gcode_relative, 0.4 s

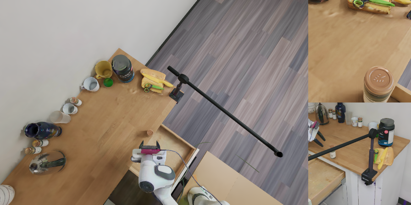R 523 -124 151, 32 -47 -82, -82 -57 0, 80. Camera 525 -169 1230, 12 -17 -98, -81 -59 0

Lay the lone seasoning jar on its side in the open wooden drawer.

G91 G1 X19.1 Y-26.4 Z-51.2
